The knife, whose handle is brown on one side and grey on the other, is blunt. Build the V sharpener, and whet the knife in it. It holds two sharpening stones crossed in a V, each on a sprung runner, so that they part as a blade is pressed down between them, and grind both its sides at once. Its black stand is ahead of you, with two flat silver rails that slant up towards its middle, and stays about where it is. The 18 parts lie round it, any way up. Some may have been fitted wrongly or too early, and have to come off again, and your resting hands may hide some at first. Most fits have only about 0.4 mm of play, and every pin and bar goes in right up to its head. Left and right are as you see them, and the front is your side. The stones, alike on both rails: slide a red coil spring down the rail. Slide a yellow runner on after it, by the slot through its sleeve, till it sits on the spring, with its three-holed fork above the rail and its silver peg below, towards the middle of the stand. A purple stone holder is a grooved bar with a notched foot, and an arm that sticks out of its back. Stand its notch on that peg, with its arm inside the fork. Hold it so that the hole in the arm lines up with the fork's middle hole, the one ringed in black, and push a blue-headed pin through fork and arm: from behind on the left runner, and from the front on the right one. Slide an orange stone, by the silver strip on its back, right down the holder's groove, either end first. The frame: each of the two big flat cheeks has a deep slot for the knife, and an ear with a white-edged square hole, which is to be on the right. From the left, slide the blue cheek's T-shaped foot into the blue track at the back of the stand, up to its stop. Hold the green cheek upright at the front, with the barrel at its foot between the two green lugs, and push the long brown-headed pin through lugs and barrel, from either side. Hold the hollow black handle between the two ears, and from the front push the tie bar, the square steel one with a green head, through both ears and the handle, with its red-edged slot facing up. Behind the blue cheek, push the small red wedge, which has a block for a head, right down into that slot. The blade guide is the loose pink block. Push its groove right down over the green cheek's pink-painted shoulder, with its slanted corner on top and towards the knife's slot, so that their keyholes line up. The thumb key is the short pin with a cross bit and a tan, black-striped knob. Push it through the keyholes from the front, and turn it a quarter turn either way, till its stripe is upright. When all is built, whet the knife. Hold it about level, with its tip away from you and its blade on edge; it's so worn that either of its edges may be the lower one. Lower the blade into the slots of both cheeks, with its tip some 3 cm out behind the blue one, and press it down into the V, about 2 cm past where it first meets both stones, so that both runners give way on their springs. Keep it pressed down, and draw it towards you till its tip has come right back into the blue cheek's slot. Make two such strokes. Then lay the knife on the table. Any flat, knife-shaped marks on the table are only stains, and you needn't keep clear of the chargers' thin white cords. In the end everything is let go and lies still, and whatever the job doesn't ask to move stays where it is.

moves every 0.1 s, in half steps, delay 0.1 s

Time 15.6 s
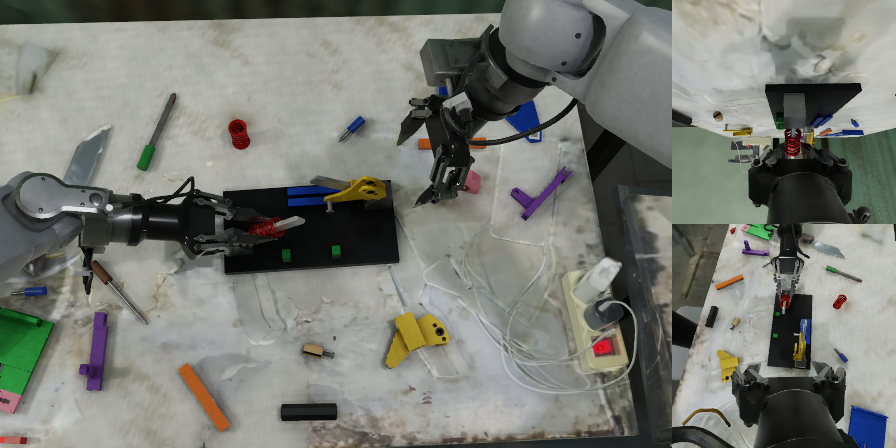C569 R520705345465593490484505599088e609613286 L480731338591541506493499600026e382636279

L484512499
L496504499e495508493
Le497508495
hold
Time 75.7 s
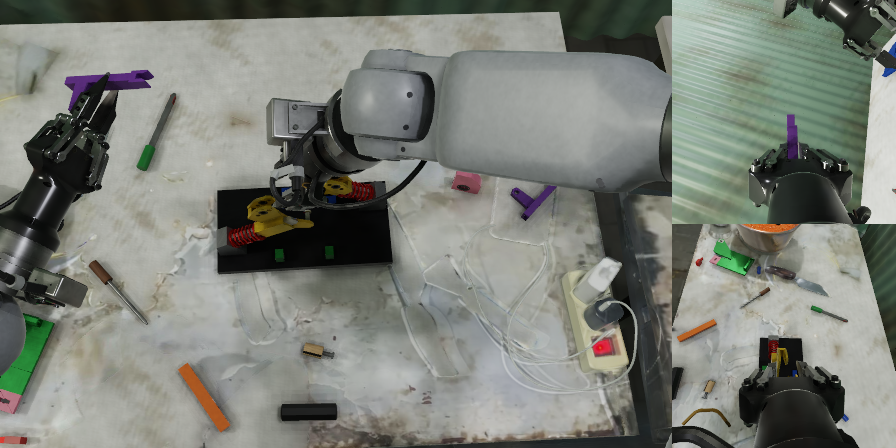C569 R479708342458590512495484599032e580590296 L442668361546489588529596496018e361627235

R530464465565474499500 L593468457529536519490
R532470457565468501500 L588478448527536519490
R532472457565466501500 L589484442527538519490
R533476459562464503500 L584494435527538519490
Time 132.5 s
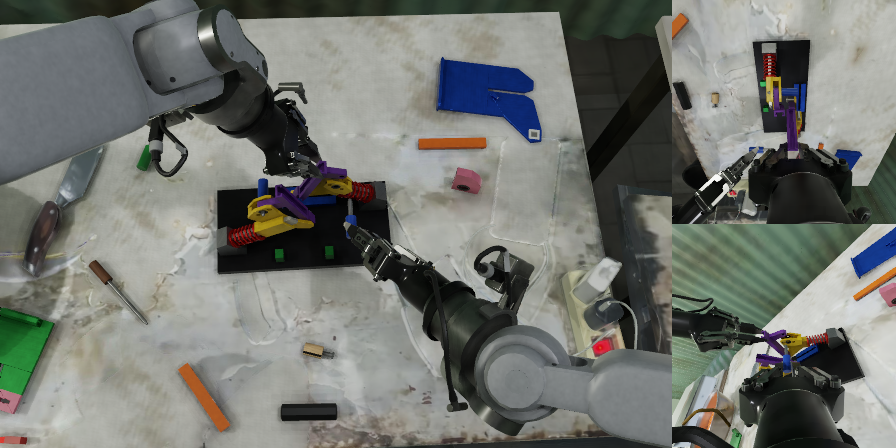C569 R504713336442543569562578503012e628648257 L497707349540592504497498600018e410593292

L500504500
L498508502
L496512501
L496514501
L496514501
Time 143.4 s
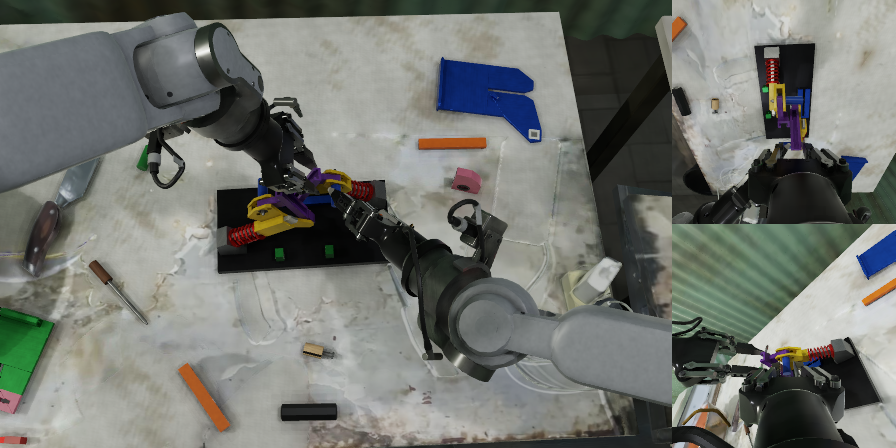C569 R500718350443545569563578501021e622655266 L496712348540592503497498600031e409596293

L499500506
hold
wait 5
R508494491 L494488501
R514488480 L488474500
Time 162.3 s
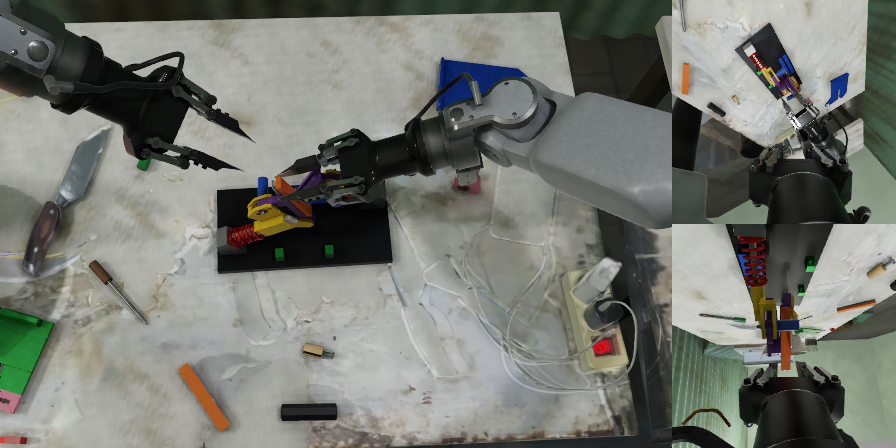C569 R481709343406532491509497400030e599628296 L478667335568573496540467586031e382591265

R498496500
R498496500
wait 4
R510496500 L498504498496494501507
R520492501 L497508495491490505507
R539484507 L491520484480480509505
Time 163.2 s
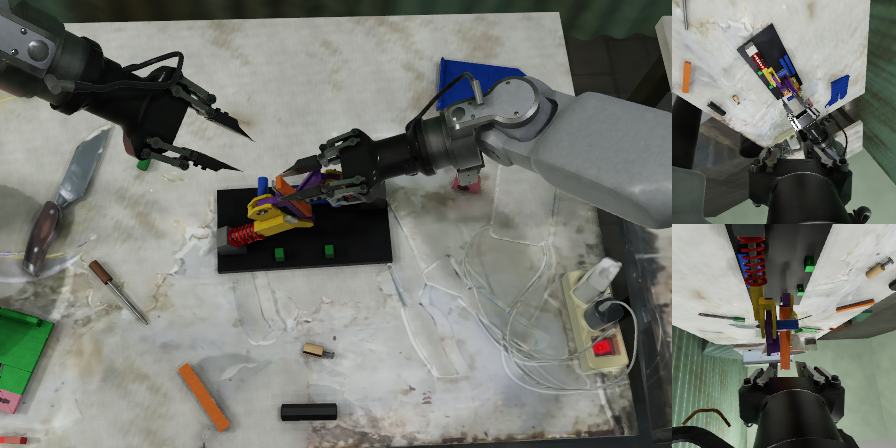C569 R482708343406531490509496400030e600627296 L478667335568573496538470587034e382590264

R552480507 L485528479470472511500
R561460512501502494500e545488463 L479540468461464516500
R564442515504500490500e548476457 L475548465456456519500
R560406518508500487500 L474554461456452521500
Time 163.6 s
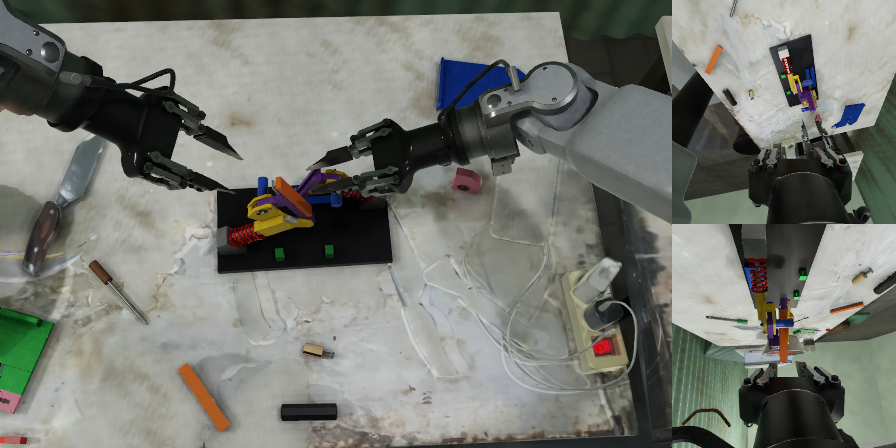C569 R492703344407534490509496400030e606624291 L474673331562578494517495598037e382589263

R554394515507500483500 L472554461456450521500
R540392513509498483500 L471556458457448523500
R531406511509498485500 L470556460459448524500
R521424510506498487500e512474478 L473556459462448522500
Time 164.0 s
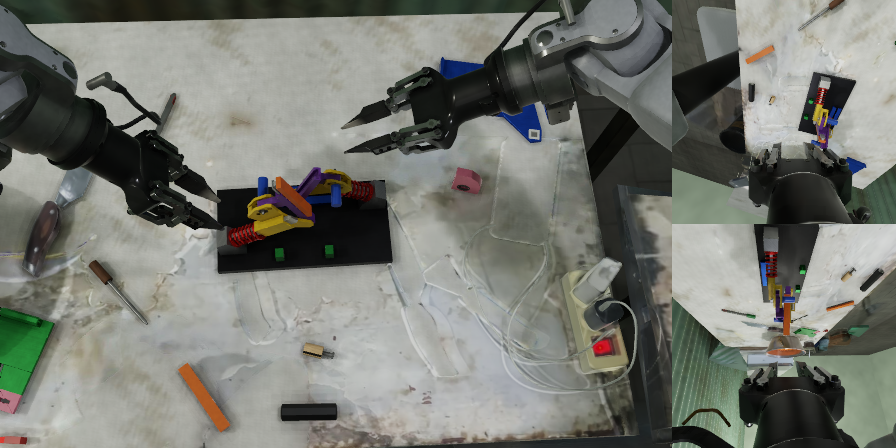C569 R503683348411545491509500400030e613614283 L468684324553584490476526594037e383586262

R519438509506500489500e509484483 L471558458464446522500e526464502
R513460506503500492500 L471558456464446522500e536454504
R510474504 L463560457465446527500
R506490503 L465560457467446527500
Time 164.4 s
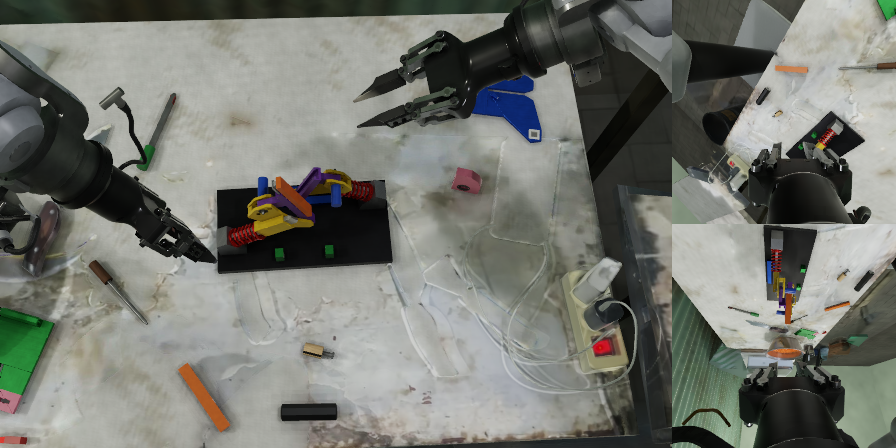C569 R506672349414551492510502401030e614609280 L463696318544589487437541566037e388581262

R504496503 L467560456467446527500e578438528
L465562457471444528500e596436535
L461566457473442528500
L461566453473442528500
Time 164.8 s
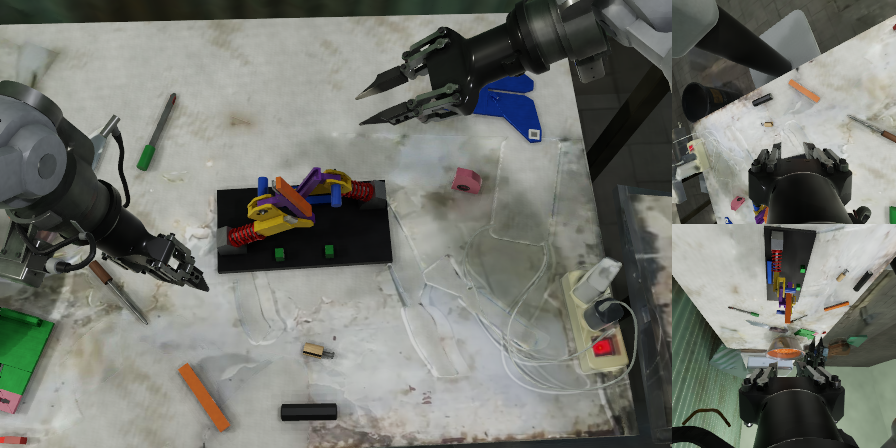C569 R506671349415551492510502401030e614609280 L457708311535592484411538524037e402571268

L463568455475444528500e599480549
L466572452477444529500e589496552
L466572452477444529500
L474568453480448525500
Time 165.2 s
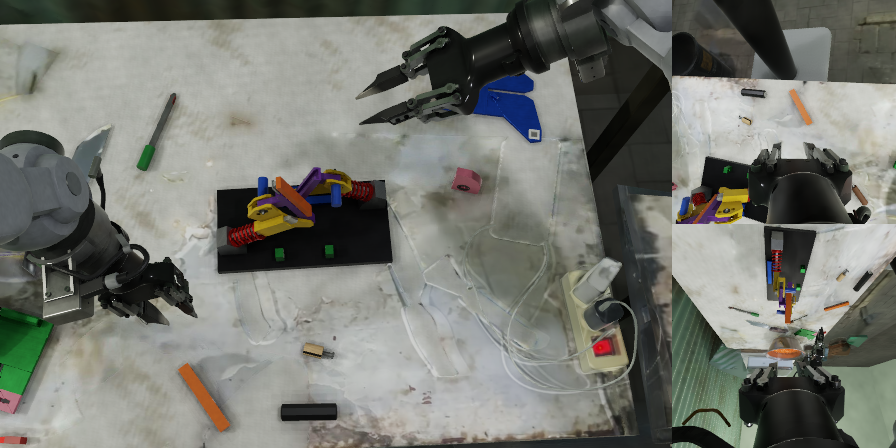C569 R506671349415551492510502401030e614608280 L451721304526595482405521477037e418568276

L476566459484454524500e504536537
L482554464487464518500e471538526
L499544471490470510500
L501532482495482507500
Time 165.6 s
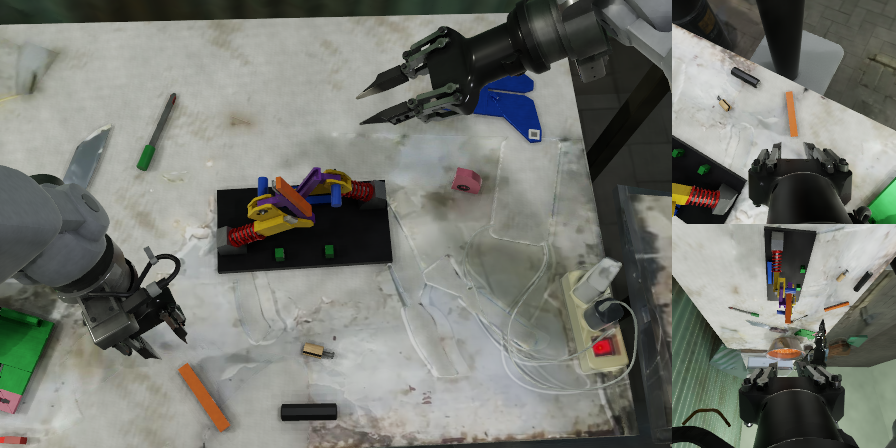C569 R506671349415551492510502401030e614608280 L447733297518596479415504447037e421574283

L499522484495492505500e478522508
L500510490e474514500
L505502497
hold
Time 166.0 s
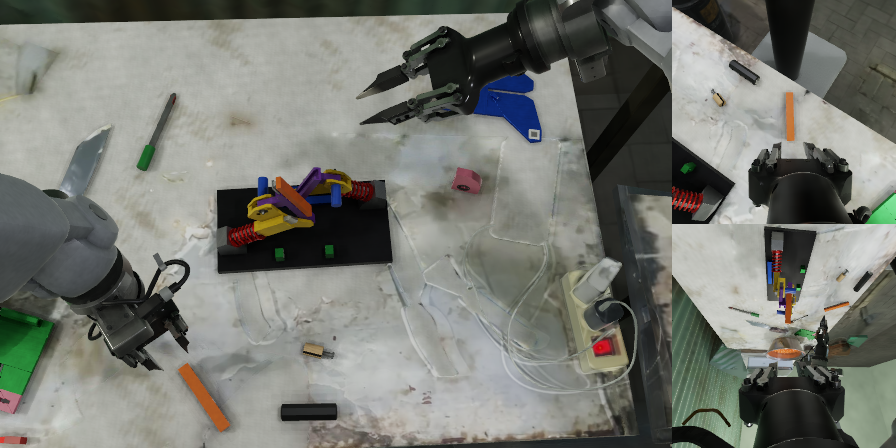C569 R506671349415551492510502401030e614608280 L446737295516596478419500441037e419578286

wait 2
L502510498
L505522497
L508538491
L508548489500498500500e478546523
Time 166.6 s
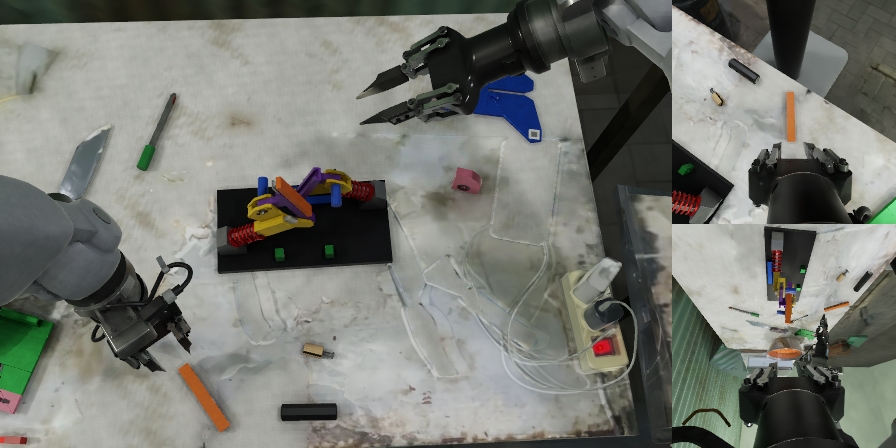C569 R506671349415551492510502401030e614608280 L447740295516596478419500441037e418580287

L506544489e475544518
L508536489
L507524495
L505516495
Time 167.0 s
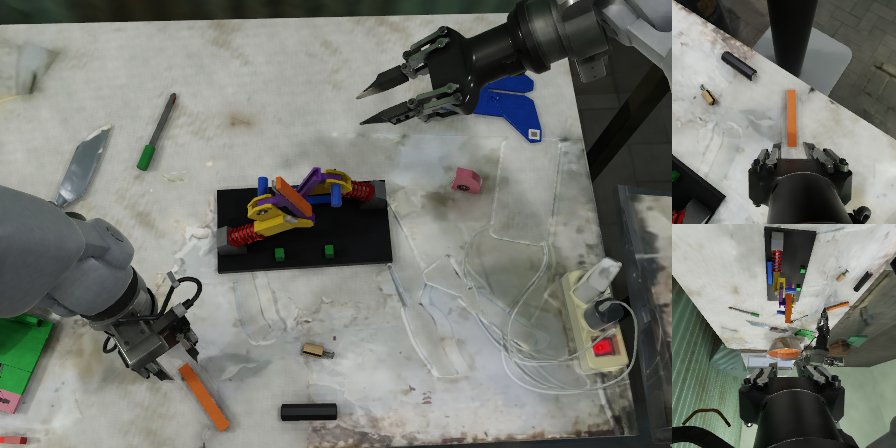C569 R506671349415551492510502401030e614608280 L448747293516596478420500440037e415587291

L502506498500502500463
L502502498500502500463
L502500500500500500474e492504499
L502500500500500500485e492504499
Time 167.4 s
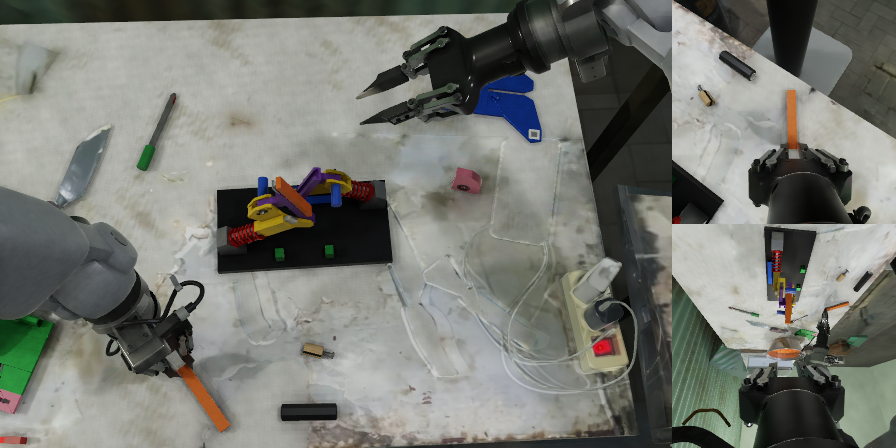C569 R506671349415551492510502401030e614608280 L448749293516596478420500441015e415588292

L500502500500500500485
L500502500500500500485
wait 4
L500488500
L500476500
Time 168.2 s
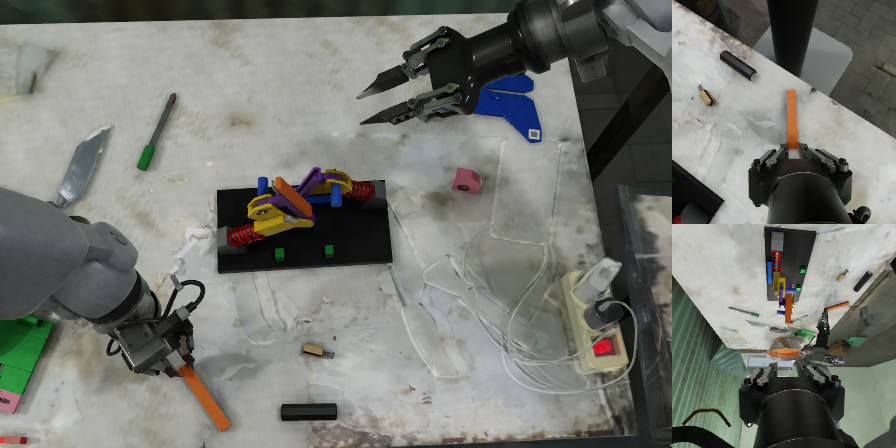C569 R506671349415551492510502401030e614608280 L448749293516596478420500440015e414588291

L505456505503508496490
L511446508503514492490
L525434522509526483490
L535428534514538478490e458466450
